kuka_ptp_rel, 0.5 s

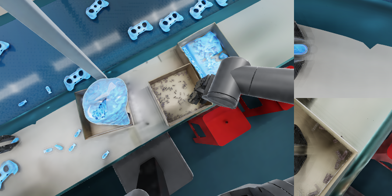R joints 112 -81 -73 -124 116 -53 -2, 164 -449 17, -1 0 -100, -58 82 1, 15. L joints -28 59 -36 -71 -11 10 -71, 430 470 16, 5 -20 -98, -97 -24 0, 34. Camera 188 -196 701, 15 -7 -99, -49 -87 -1

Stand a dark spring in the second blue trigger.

R: PTP_REL {A1 0.07, A2 -0.07, A3 0.06, A4 0.06, A5 0.03, A6 0.03, A7 0.00}
R: GRIP(0.0)
L: PTP_REL {A1 -0.02, A2 -0.09, A3 -0.05, A4 0.27, A5 -0.02, A6 -0.21, A7 0.10}
L: GRIP(7.7)
